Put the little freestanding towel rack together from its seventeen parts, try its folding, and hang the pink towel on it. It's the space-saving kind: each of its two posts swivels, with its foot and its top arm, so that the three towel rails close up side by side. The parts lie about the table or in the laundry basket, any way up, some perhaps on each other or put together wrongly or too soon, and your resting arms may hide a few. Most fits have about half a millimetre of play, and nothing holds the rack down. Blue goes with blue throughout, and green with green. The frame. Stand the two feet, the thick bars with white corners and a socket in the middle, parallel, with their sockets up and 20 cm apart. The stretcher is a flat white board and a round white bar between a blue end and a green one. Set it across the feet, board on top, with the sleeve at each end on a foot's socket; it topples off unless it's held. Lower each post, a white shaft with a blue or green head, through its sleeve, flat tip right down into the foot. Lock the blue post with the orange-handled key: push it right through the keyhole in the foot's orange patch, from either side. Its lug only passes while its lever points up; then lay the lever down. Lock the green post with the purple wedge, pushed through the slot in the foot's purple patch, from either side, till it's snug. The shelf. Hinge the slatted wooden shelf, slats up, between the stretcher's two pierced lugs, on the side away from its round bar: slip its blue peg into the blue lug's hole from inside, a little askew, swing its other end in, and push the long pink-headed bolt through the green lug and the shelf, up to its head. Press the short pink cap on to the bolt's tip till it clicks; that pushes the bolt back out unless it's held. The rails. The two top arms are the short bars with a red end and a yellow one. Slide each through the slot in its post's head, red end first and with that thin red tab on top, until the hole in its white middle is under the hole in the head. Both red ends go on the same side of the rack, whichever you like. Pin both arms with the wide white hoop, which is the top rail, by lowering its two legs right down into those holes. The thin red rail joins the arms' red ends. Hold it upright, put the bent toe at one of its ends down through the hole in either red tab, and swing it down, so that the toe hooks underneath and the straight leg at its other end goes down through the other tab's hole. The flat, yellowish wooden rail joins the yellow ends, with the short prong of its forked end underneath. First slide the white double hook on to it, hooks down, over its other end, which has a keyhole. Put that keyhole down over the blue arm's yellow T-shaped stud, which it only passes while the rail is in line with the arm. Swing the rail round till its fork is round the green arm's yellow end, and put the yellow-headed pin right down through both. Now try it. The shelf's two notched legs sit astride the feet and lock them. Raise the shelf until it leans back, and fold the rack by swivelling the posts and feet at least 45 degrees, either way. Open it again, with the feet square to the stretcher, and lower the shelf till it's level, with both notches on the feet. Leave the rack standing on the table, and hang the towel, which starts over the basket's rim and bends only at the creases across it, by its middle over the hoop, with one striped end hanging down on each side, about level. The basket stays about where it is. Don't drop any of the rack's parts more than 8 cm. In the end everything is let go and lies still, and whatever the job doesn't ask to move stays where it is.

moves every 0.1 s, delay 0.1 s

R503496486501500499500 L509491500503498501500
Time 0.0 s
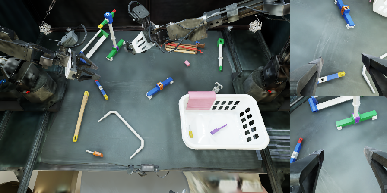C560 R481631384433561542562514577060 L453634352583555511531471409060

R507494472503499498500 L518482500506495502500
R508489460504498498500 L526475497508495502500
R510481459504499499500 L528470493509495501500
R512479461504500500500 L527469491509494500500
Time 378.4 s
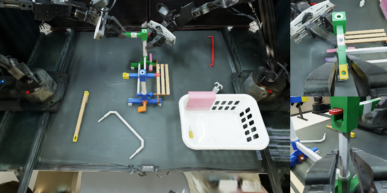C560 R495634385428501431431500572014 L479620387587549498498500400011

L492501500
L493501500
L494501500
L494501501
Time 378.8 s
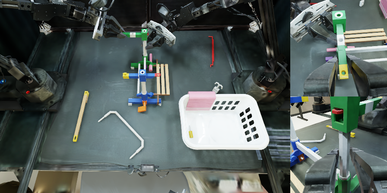C560 R495634385428501431431500572014 L478620387587549498497501400011

L494501500
L495502501
L497502501
L498502500
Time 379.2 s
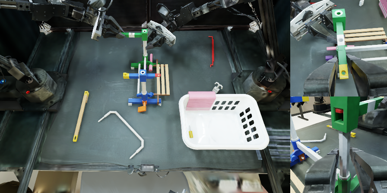C560 R495634385428501430430500572014 L477620387587549498497501400011

hold
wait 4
L502499501499500501490
L506496500499501502490
L508496500
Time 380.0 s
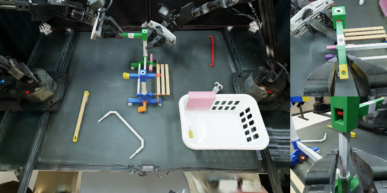C560 R495634385429501430430500571014 L476620387587550498498500400011

L511496501
L512496500500501499490
L512496499
L509497499
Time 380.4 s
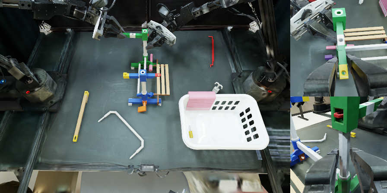C560 R495634385428501430430500572014 L478620388586551497497500400011

L507496499
L507496498
L507496499
L507496499
R498500499 L505497498
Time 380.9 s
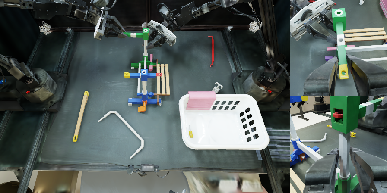C560 R496634385429501430430500571014 L479620388586551497497500400011

R498499498 L504498498
R498500498 L504498498
R498500498 L504498497
R498500498 L503498497
R498500498 L503498497
R498500498 L503498497
R498500498 L503498497
R498500499 L504498498
R498500498 L503498497
R498500498 L503498497
R498500498 L500498497
R498500498 L498497497
R498500498 L497498498
R498500499 L494498498
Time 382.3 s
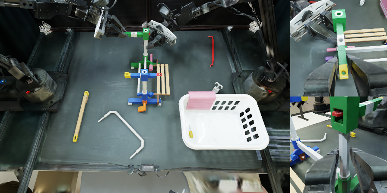C560 R495634385428501430430500572014 L479620388586550497497500400011

L491499498
L490499499
L493500499
L495500499
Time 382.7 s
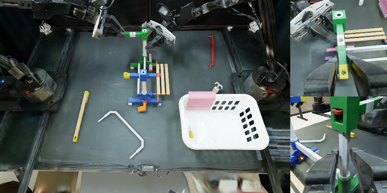C560 R495634385428501431431500572014 L478619388587550497497499400011

L496500499
L496500499
L496500499
L497500499
hold
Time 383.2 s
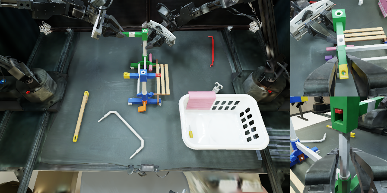C560 R495634385428501430430500572014 L477619388587550497497500400011

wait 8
L503499500
L506498500
L508499500
L510499500
L510499500
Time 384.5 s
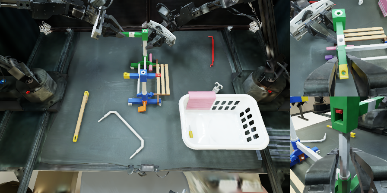C560 R495634385428501430430500572014 L477619388586550497496500400011

L511499500
L509498500
L507498500
L506498499
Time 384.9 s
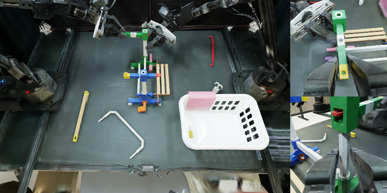C560 R495634385429501430430500571014 L479620388586550497497500400011

L506498500
L506498499
L506498500
L505498500
L503499499
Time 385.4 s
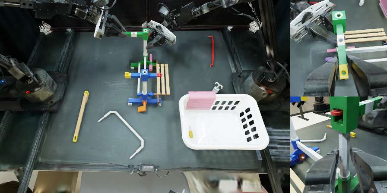C560 R495634385429501430430500571014 L480619388586550497497500400011

hold
hold
hold
L504500500500500499490
L509502499499500498490
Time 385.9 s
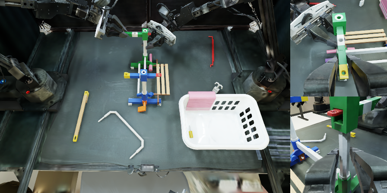C560 R495634385428501430430500572014 L480619388587550497497500400011

L514502500
L515502500500500498490
L511501500
L509501500
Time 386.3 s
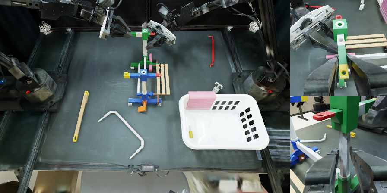C560 R495634385428501430430500572014 L485620388588548497497498400011

L508501500
L508501499
L508500500
L507500500
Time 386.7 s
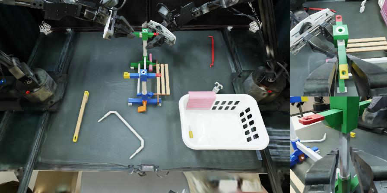C560 R495634385428501430430500572014 L488620388588548497497498400011

L506501500
L505501500
L503500500
hold
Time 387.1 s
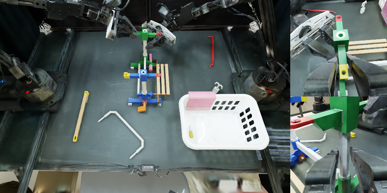C560 R495634385428501430430500572014 L491620387588548497497499400011

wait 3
L499501500
L498500501
L498500501
L498500501
L498500500
L498500500
L498500499
hold
hold
L497500500
L496500500
L497501500
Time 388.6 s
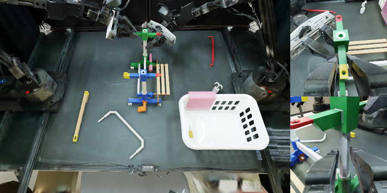C560 R495634385428501430430500572014 L490620387588548497497499400011

hold
hold
hold
hold
L501500500
L502501500
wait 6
L502500500
L503500500
L503500500
L502499500
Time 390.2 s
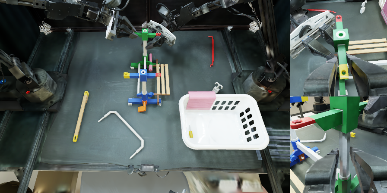C560 R495634385428501430430500572014 L490620387588548497497499400012

hold
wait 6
R500500500500500500518 L500500501501500500514
R500500500500500500518 L500500500500500500510
R500500500500500500514 L500500500500500500507
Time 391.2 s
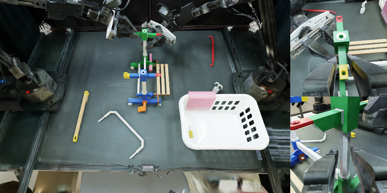C560 R495634385428501430430500572023 L491620387588548497497499400017

R500500500
hold
hold
R509500509 L497487500
R518500518 L495474500
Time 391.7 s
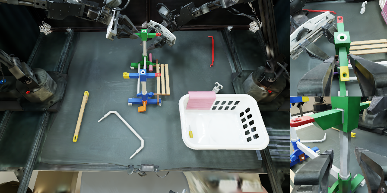C560 R495634385429501430430500571031 L491620387588548497497499400021

R525497521501501496500 L498464490500504500500
R527496520501501492500 L502463481500508500500
R518494510501500493500 L502475483501507500500
R511489500502501492529 L505485475500509502525
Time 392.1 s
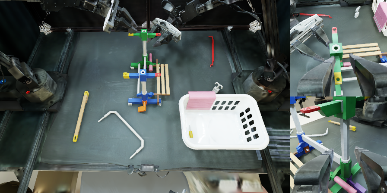C560 R502635391429505430430504571031 L490610384587549492493497400021

R509489491502502489529 L508489466499511503525
R508487488503502487517 L510489459498514503514
R509488488503503486500 L509493457499515504500
R509489486504503486500 L507497457498514506500
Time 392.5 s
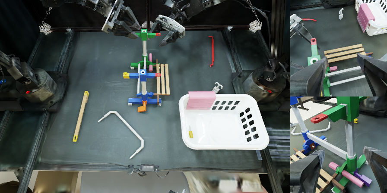C560 R506633390429516432433513573059 L493606373583552480480494402045

R509490486504503487500 L506497458498514506500
R510490486505504487500 L504497457499514507500
R511491486505505487500 L502498457499514507500
R511491487504505488500 L500499458500513507500
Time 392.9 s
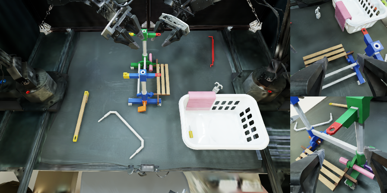C560 R509630386430531436439521577059 L495605358574557465464490407045

R512491488505507488500 L498500458500513508500
R513493488505508488500 L496500458501513509500
R512493489505507489500 L495499460501513508500
R513494488506508489500 L493501461502512509500
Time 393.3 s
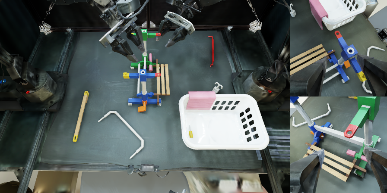C560 R514628383430545444450525583059 L494605343561564454452485414045

R514494488506510490500 L491503461503512510500
R513495489506509491500 L492502465504511509500
R514494489507510492500 L490506465505511510500
R515493488508512492500 L488508465507511511500
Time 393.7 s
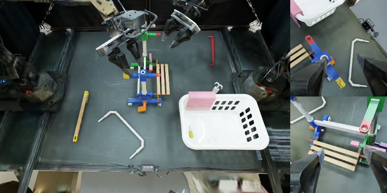C560 R519625379431557456463525590059 L491607330546573449442480421045

R512494490507510494500 L489507471506509509500
R513492488508512496500 L488512472508508510500
R515490488510515497500 L487516472510508511500
R510491490508511499500 L490512478508506508500
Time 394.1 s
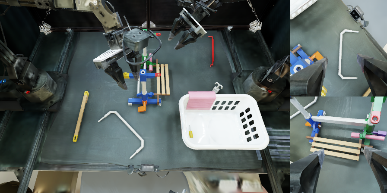C560 R524622376430566472479518596059 L487611320530582451437478425045

R509487488509510502500 L490517479510507508500
R510483486510513504500 L491524481514506509500
R507486488508509504500 L493519486511504507500
R505485487507507507500 L494522488511504505500
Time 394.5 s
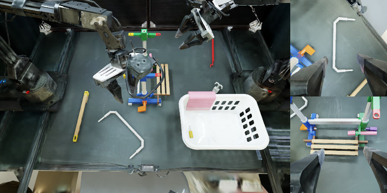C560 R527616371425566490493507599059 L483618312516591461435480427045

R505482488506508510500 L496529493513503505500
R504481487506507510500 L496530495512503505500
R504481486504505511500 L496532494512504504500
R504481488503505511500 L497533497513504503500
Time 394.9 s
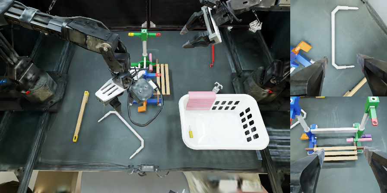C560 R530608366418557501501500600059 L482628310507596474433485427045

R504481489503505511500 L497534499513504502500
R502488492502503508500 L497525500509503501500
R501491494501501507500 L496522501508502501500
R501493496500502506500 L496520502508502502500
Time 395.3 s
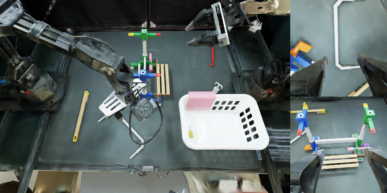C560 R532601362411545506505498600059 L481639309504599486430493429045

R501492495500502506500 L495519502507502502500
R500494495500501505500 L495515501506503501500
R500498496500500503500 L496512500505502500500
R499499498500501503500 L496511501504501500500
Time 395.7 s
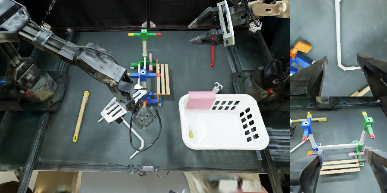C560 R533597360408538507507498600059 L481644309502600494429497430045

R499500498 L496510501504501501500
R499499498500501502500 L496509501504501501500
R499499498500501503500 L496509501504502501500
R498501499 L497507500503502500500
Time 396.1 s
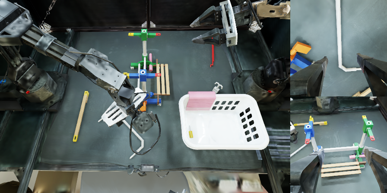C560 R534595359406534508508498600059 L480648309501600498428499431045

R497502500 L497504501
R497503501 L497502501
R496504501 L497502502
R496504500 L497501501
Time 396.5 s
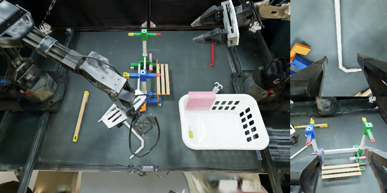C560 R534594359406532508508498600059 L480649309501600499427500431045

R496504501 L497501501
R497505500
R498504501
R499502500
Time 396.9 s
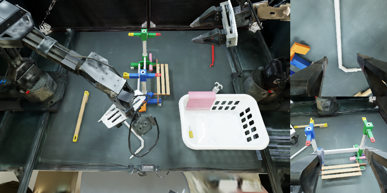C560 R534594359406533508508498600059 L480650309500600500427500431045

L500498500
L500498500
L500498500
L501497500
L501497500
L500498500
L501497500
hold
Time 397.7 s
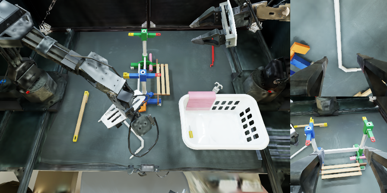C560 R533595359406533508508498600059 L479650309500600500427500431045

hold
hold
L501515501500500500486
L502527501500500500486
L502533502500500500492
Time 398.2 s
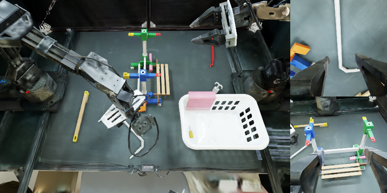C560 R533595359406533508508498600059 L480651309501600500427501431036

L500533502
L499530503
L499527503
L498523503
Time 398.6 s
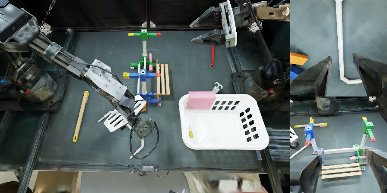C560 R533595359406533508508498600059 L481659309503600499427501431032

L498520503
L498516503
L498515503
L498516504
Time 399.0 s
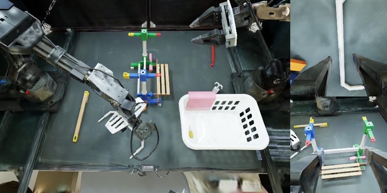C560 R533595359406533508508498600059 L481662309503600499427501431032

L498517503
L497517503
L497515504
L497512504
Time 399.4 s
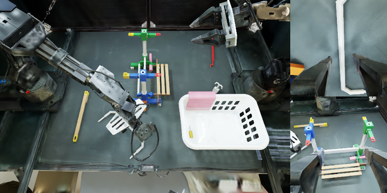C560 R533595359406533508508498600059 L481665309503600499427501431032

L497510504
L498510504
L497509504
L498506503
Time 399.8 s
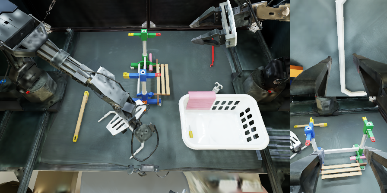C560 R533595359406533508508498600059 L480667309502600499427501431032

L499504503
L500503502
hold
hold
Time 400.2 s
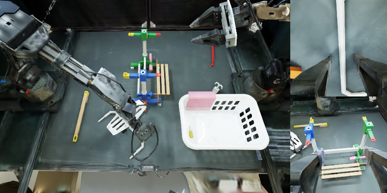C560 R533595359406533508508498600059 L480668310501600500427500431032

hold
hold
L500500500501500500469
L500500499500500500469
L500499499500500500483
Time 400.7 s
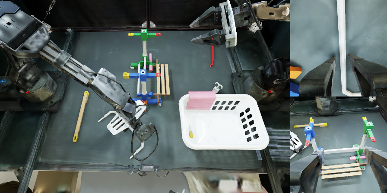C560 R533595359406533508508498600059 L480668310501600500427501432014

L500499499500500500493
L500499499500500500493
L501499499500499499493
hold
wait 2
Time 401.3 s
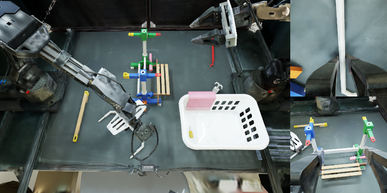C560 R533595359406533508508498600059 L480668310501600500427501431009

L500487500
L501474499
L502461499
L503453499
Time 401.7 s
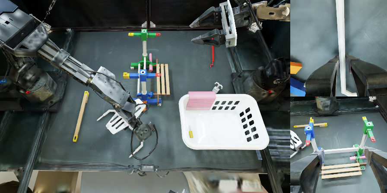C560 R533595359406533508508498600059 L479665310499600501428500431009

L503458498
L504457501500498495493
L506455502501497493493
L506451503502496492493
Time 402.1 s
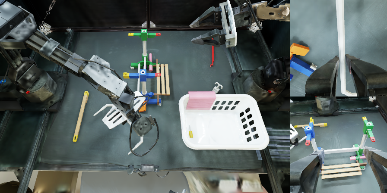C560 R533595359406533508508498600059 L480652311501600502429502430009

L505465502501497494493
L503464502501497493493
L503459504502496491493
L503452505502495490493
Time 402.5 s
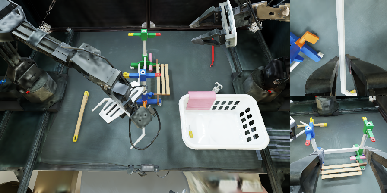C560 R533595359406533508508498600059 L481640313507600505433508426009

L503464502501497492493
L502465505501496492493
L501461507501495491493
L501454510501494489493
